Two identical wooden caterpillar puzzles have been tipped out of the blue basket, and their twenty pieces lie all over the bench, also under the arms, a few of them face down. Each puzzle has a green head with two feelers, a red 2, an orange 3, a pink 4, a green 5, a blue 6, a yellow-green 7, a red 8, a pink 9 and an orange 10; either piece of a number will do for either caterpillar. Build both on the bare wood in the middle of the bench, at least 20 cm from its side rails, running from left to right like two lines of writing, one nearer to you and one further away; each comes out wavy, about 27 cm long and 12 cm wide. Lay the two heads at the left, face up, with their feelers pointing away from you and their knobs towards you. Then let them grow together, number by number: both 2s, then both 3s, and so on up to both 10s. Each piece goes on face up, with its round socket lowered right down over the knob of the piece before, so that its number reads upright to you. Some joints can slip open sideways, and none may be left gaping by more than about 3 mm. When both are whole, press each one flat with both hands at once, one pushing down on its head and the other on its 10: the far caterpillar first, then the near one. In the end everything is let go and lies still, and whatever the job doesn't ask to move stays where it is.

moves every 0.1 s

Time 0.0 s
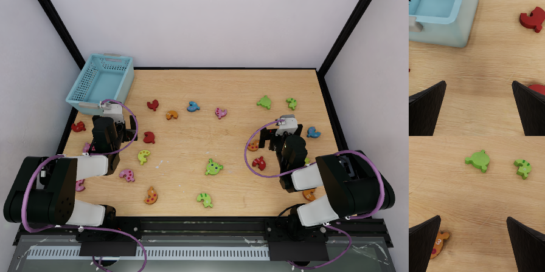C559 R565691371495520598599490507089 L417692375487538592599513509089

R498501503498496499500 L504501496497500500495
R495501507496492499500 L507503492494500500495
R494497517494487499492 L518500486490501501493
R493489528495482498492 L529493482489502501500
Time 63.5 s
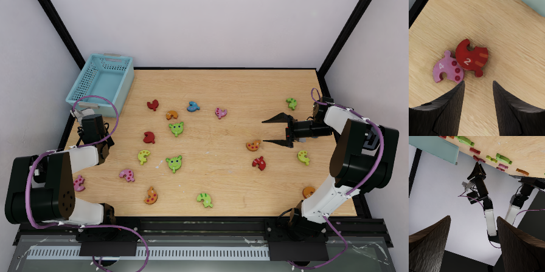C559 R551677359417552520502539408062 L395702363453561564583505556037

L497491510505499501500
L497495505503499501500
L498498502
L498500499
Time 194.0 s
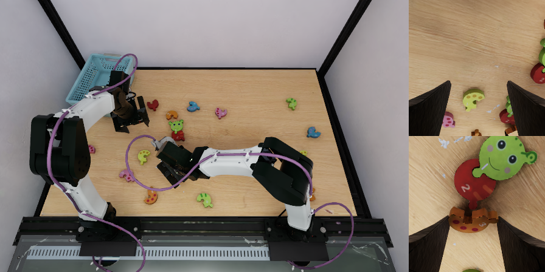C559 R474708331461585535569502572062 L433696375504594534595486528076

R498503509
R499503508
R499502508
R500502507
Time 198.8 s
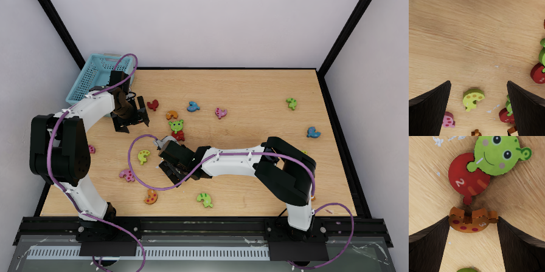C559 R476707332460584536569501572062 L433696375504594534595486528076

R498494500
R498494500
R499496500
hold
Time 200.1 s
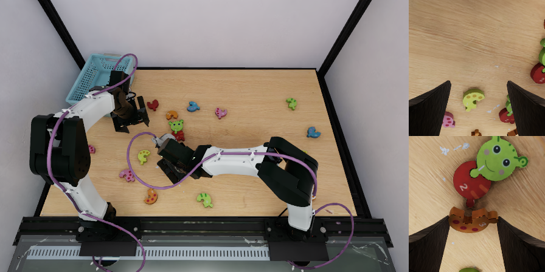C559 R474704333458583537569502572062 L433696375504594534595486528076

R502515502498500497490
R504517501498500496490
R504518501498500496490
R503519501498500496490
R503519502498500496490
R502518503498500496490
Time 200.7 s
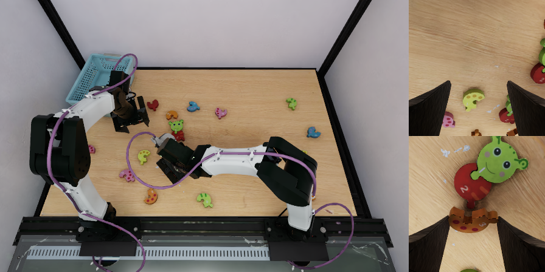C559 R473704333458583537569502572062 L433696375504594534595486528076

R501517504498500496490
R500515505498500496490
R500515505498500496490
R502516504498500496490
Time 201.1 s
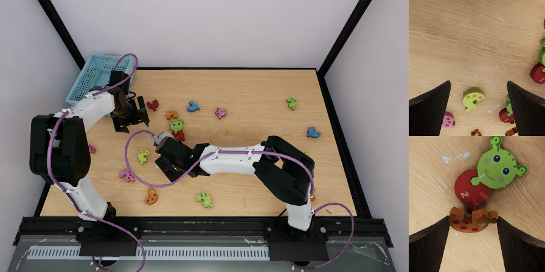C559 R472704334457582538569502572062 L433696375504594534595486528076

R504516502497500495490
R505517501497500495490
R505516501497500495490
R506517500497500495490
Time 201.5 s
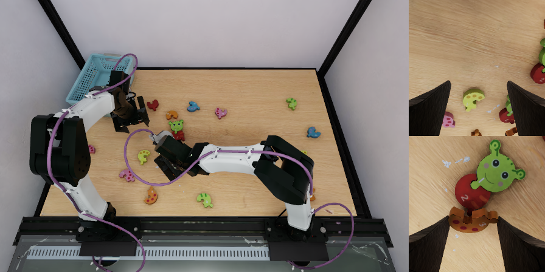C559 R471703335457582538569503572062 L433696375504594534595486528076

R507519499497500495490
R507518499497500495490
R507519499497500495490
R506517499497500495490
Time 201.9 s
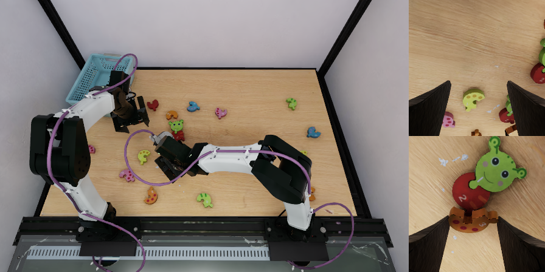C559 R472706335458583537569502572062 L433696375504594534595486528076

R505511498498500496490
R504505498
R504505498
R504505498
R504504498
R504504498
R504504498
R504504498
R504504498
R504504498
R504504498
R503504498
R503504499
R503504499
R503504499
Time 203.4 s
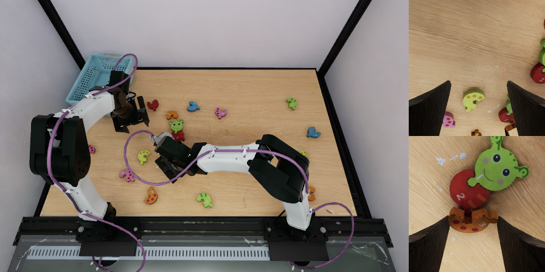C559 R472707335459584537569502572062 L433696375504594534595486528076

R502504496498499499490
R501504494497499500490
R501505494497499500490
R501506494497499500490
R499503496
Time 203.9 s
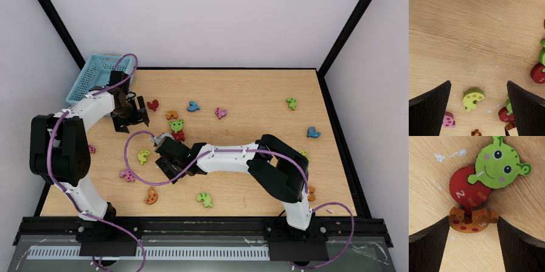C559 R472708335460584536569502572062 L433696375504594534595486528076

R499503496
R499503496
R499503496
R500503497
R500503497
R500503497
R500503497
R500503497
R500503497
R500503497
R500503497
R500503497
R497501497502494498490
R494498498505489496490
R494498499505489496490
R496498501504492497490
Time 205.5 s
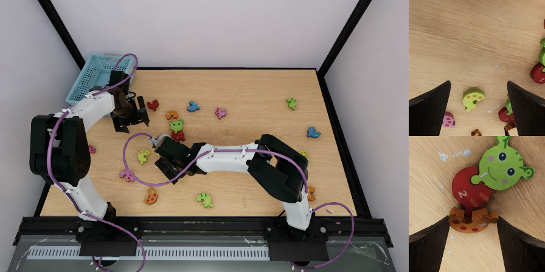C559 R472708335459585534565500576062 L433696375504594534595486528076

R496499501503495498509
R497499502503497499500
R498501503502501500500
R498500504501505501500
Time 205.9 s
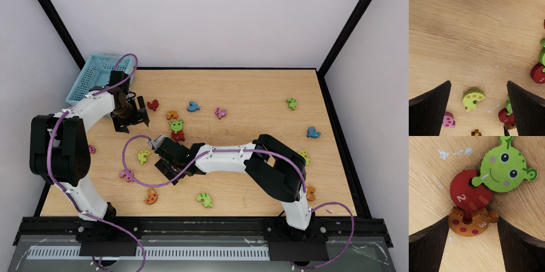C559 R472710335460585534563499578062 L433696375504594534595486528076

R498498504500510503500
R497496505499514504500
R497496505499515504500
R497496506500514504500
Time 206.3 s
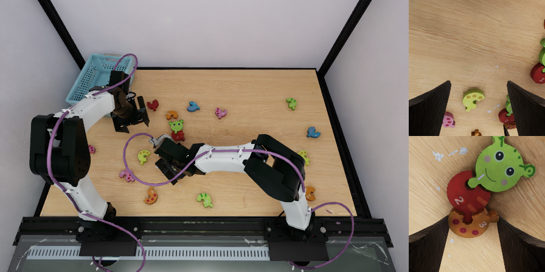C559 R472710335462586535568501573062 L433696375504594534595486528076

R498496505500511503500
R498496505501508502500
R498496504501506501500
R498497504501505501500
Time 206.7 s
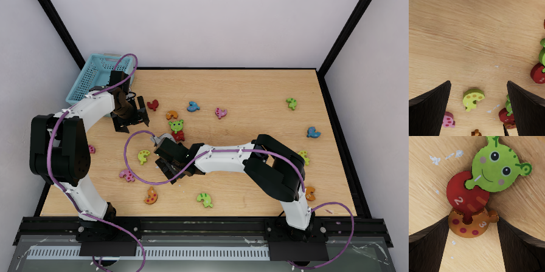C559 R472710335462585536572503569062 L433696375504594534595486528076

R498497503501504501500
R498497503501503501500
R498497503
R498497503
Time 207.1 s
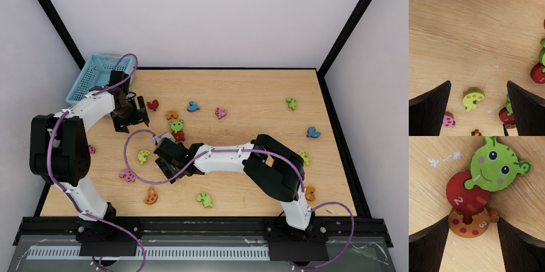C559 R472710335463585537574503567062 L433696375504594534595486528076

R498497502
R499497502
R499497502
R499497502
R498497502
R498497502
R498497501
R498497501
R498497501
R498495501501500501527
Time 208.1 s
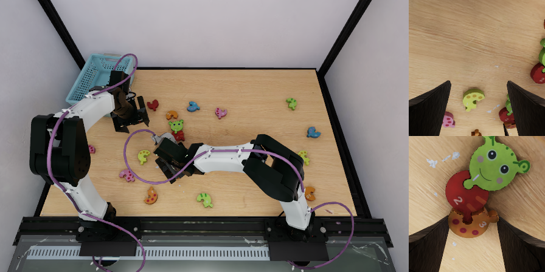C559 R472710336464585538575502566065 L433696375504594534595486528076

R497493502501500502527
R498493501501500502520 L501498492499496500500
R498492501 L502495484498492500500
R498480499502500504500 L505489472497486499505
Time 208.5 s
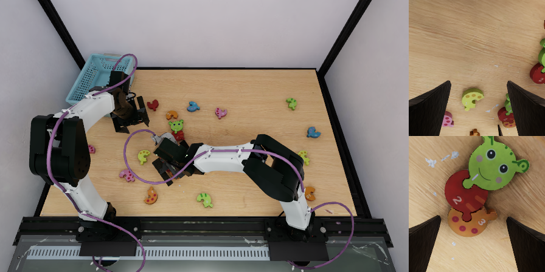C559 R472710336464585538575502566088 L433695374503594534594486532076

R499468496503500506500 L507483462497481498505
R498453495504499509500 L510482454495477497506
R496439495505499512500 L511487450494475496500
R493443496505499512500 L507495459493478497500
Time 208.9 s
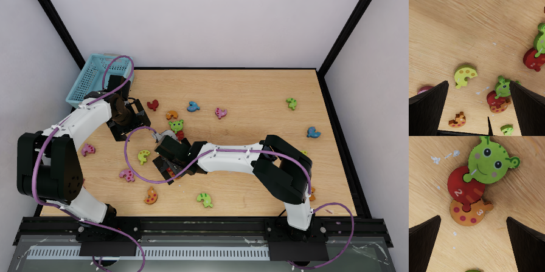C559 R473702335462583540575503566088 L436689363501594533586482548082

R499456496504500509500 L506502456491477497500
R506472495502500506500 L507504454490476497500
R508482495501500504500 L506505460491481498500
R520480494499502503500 L507504457491479498500
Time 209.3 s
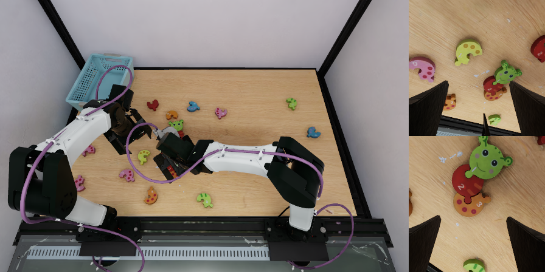C559 R475697334460582541575503566088 L439689352500596526575483564082

R528475495499503503500 L507506457491478498500
R526474496499503504500 L505508460491481499500
R530473496499504504500 L505509460490481499500
R534476497498505504500 L504509463491481499500
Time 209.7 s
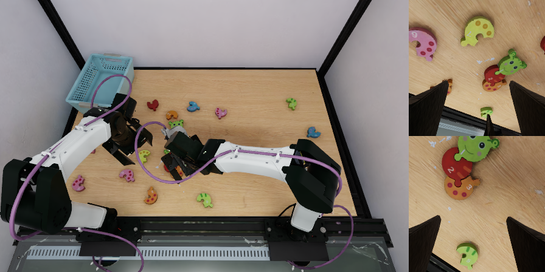C559 R483693333462583541576503564088 L442690343499598521563484576082

R542480495497505502500 L505511459490480499500
R546481494496505501500 L505512458490481499500
R545482493496504502500 L505511460490482499500
R544485492496503502500 L505512461490482499500
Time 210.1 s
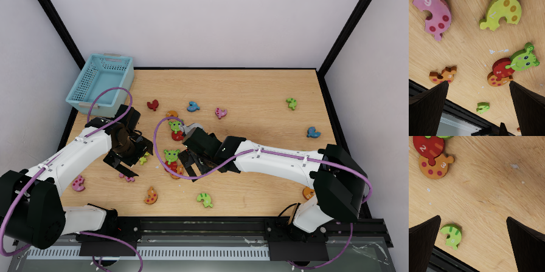C559 R498690332467585541581502559088 L444692333499599514549488586082

R546490491496503501500 L505512463490484499500
R546493491496503500500 L504511465491485499500
R545494491496502500500 L504511468492486499500
R545497491496502499500 L503510470492488499500
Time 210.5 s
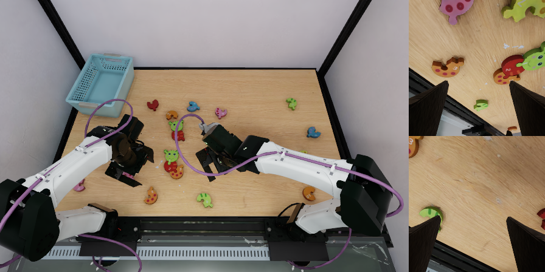C559 R513689331473587540584502554088 L446695326500599511538490592082

R545499491496502499500 L502510471492489499500
R542501491496501500500 L501509473493490500500
R542503491496501500500 L501510473493490500500
R542504492496501500500 L501510473493491500500
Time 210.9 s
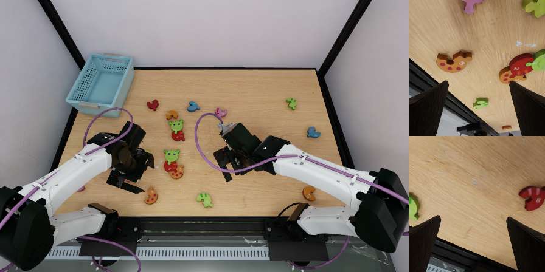C559 R527690330478590539587500548088 L448696321501600509531491595082

R531502493497500501500 L499509477493492501500
R529503493497500501500 L499509478493493501500
R527504493497499501500 L499509478493493501500
R529505493497500501500 L498510477493493501500
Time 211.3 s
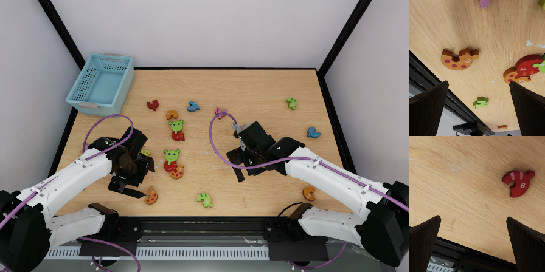C559 R538691329482591537590499544088 L449698318502600507525493597082

R529505493498500501500 L498510478493494501500
R523504493498500502500 L498509480493495502500
R520504494 L498508480493496502500
R516504495499499502500 L497507483494497502500
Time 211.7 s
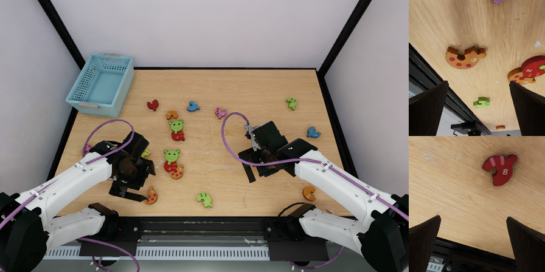C559 R547693329486592536591498541088 L450699316503600505522494597082

R513504495499498502500 L495506484494498502500
R506503496500498503500 L495506486494498503500
R505502496500498503500 L495506486494499503500
R504502497500498504500 L494506487494499503500
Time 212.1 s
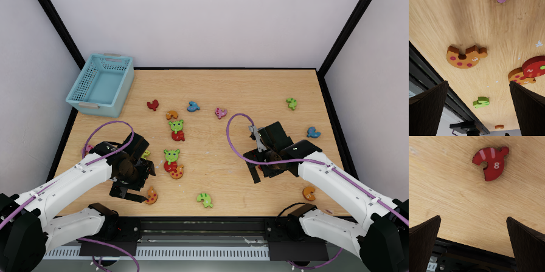C559 R551694328488593535592497540088 L450699315503600505520495598082

R504501497500498504500 L494506487494499503500
R504501497500499504500 L495505488495499503500
R504502497500499503500 L496504491496499502500
R501501497501498504500 L498502495
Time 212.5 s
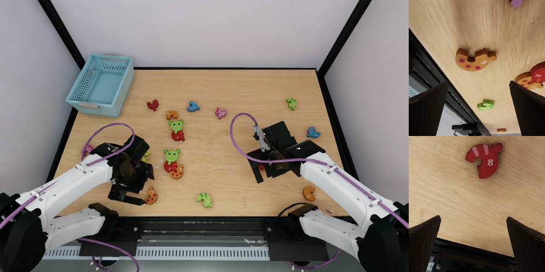C559 R554695328488593534592497538088 L449700312501600501520499598082

R501502497501498504500 L499501498
R501501497501499504500
R500500498501499504500
R498500498501499504500
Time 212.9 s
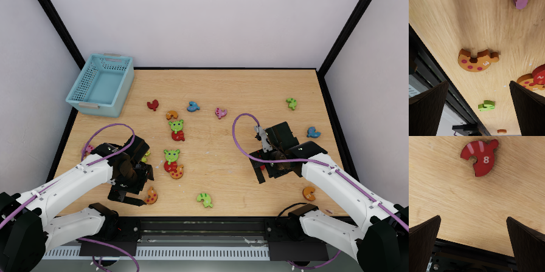C559 R555695328489593534593497537088 L448700311500600500519500598082

R496500498501498504500
R496500498501498504500
R496499498501498504500
R495499498501498504500
R496499499501498504500
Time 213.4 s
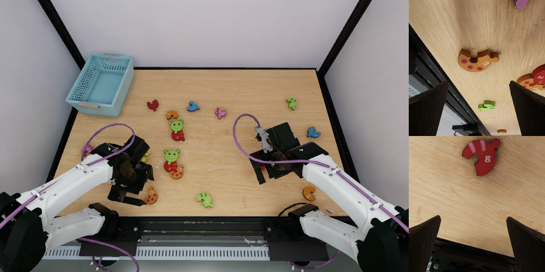C559 R555695328488593534592498538088 L449700311500600500519500598082

R497500500
R498500500
R498500501
R498499502
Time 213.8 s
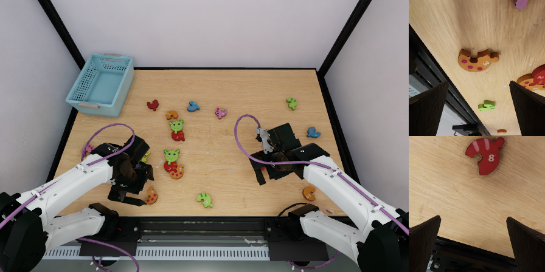C559 R555695327485593534592501539088 L449700311500600500519500598082

R499499503
R499499502
R499499502
hold
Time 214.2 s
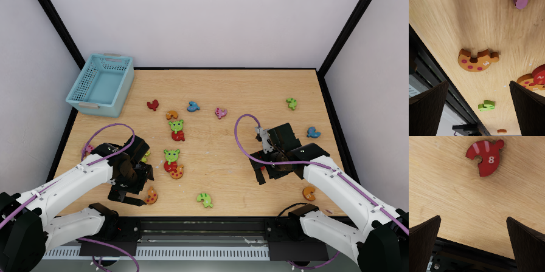C559 R554695328485593534592501539088 L448700311500600500519500598082

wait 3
L502508504501501499500
L503515507502502498500
L503516507502502498500
L503515507503502498500
L503513507504501498500
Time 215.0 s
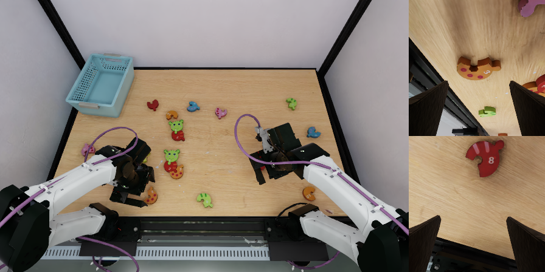C559 R554695328484593534592501539088 L449705311500600499520501598082

L502511505503501499500
L501510503
L501509504
L501508503
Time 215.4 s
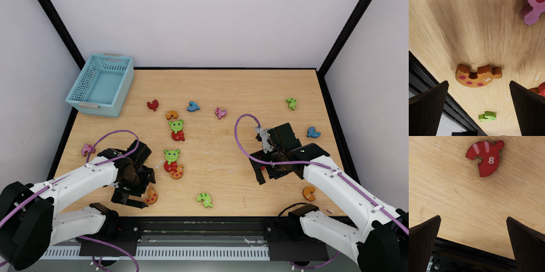C559 R554695328484593534592501539088 L449708311501600499520501598082

L500509502
L500508502
L500506502
L500505502501501500500
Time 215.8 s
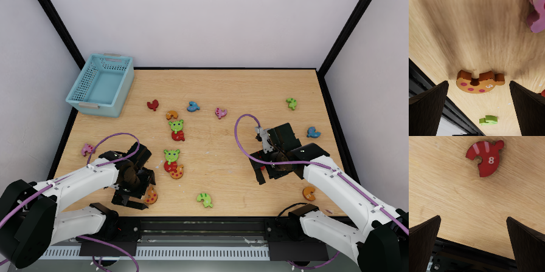C559 R554695328484593534592501539088 L448711311501600499520500598082

L499504501
L499504501
L499503501
L500501502
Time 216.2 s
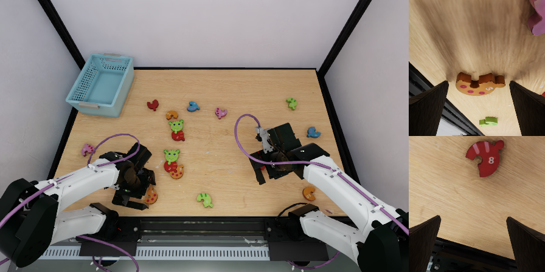C559 R554695328484593534592501539088 L448711311501600500520500598082

hold
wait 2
L500501501500501500466
L500501501500501500466
L500500500500501500475
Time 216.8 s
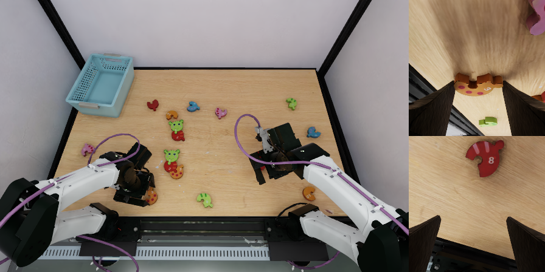C559 R554695328484593534592501539088 L448711311501600500520500598062

L500500500500501500487
L499500500500501500487
L499500500499500500487
L499500499
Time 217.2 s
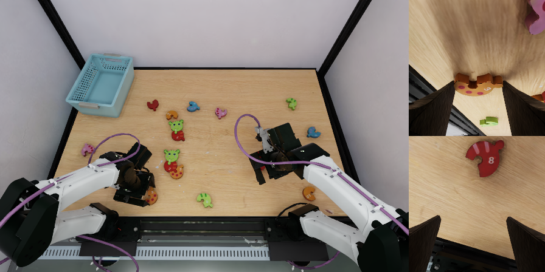C559 R554695328484593534592501539088 L448711311501600500521500598062

L499500499
L499494499500500500490
L500487500501500500490
L502473504506500497490
L505460509510500495490
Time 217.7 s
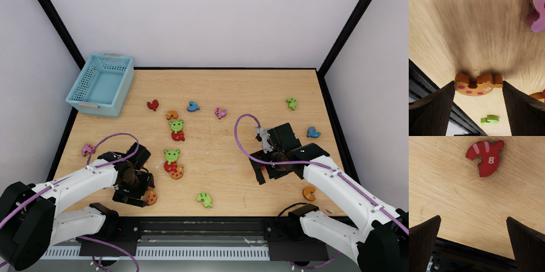C559 R554695328485593534592501539088 L448709311502600502521498598062

L507455514513500494490
L507459515512499495490
L507470517507500501490
L509477521505501505490
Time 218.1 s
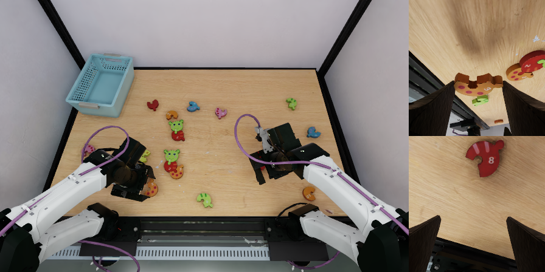C559 R554695328485593534592501539088 L451699315507599513521486597062

L515477531504503510490
L521477537503505513490
L519479534503504512490
L520480536505503512490
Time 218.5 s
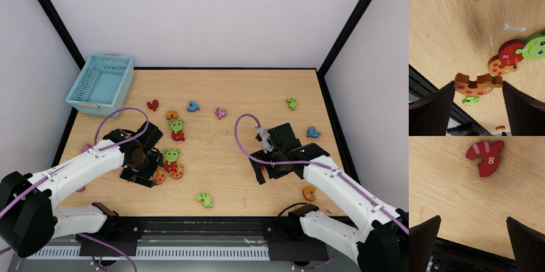C559 R554695328484593534592501539088 L457694326498599513529488595062

L518482534505504513490
L520483536504505514490
L522487539504506514490
L522490538504506515490
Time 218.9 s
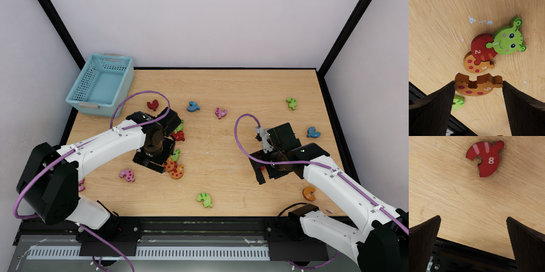C559 R554695328484593534592501539088 L465692337488598515536491593062

L521493536503507515490
L521496535503508515490
L520499534503508515490
L514498526503507513490
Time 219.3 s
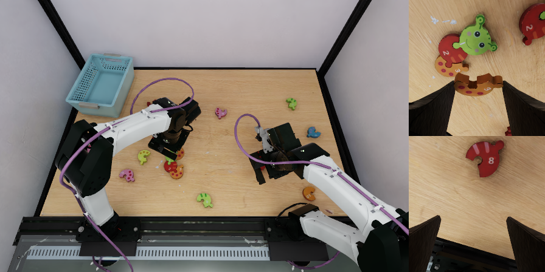C559 R554695328484593534592501539088 L473694349477596516543495590062

L514499525503507512490
L514500525503507512490
L517502528503508512490
L517505527503508512490
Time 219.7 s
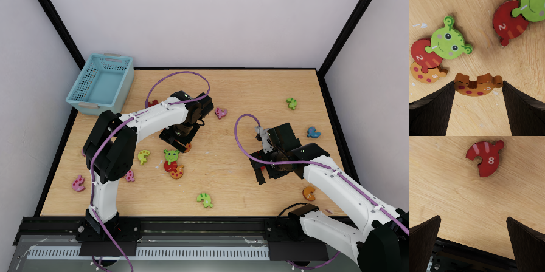C559 R554695328484593534592501539088 L479697358470594518548498588062

L513506523503507512490
L510503521504507510490
L508501522505505507490
L505500521506504505490
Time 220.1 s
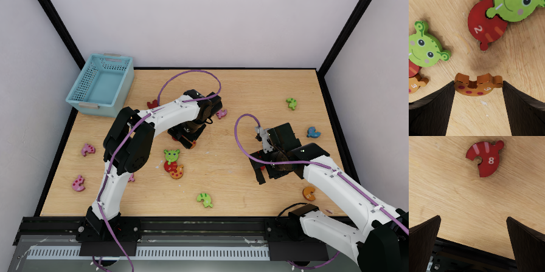C559 R554695328484593534592501539088 L483702364465592521552500585062

L504498520507503503490
L499499516505502503490
L498499514505502502490
L497500512504501502490
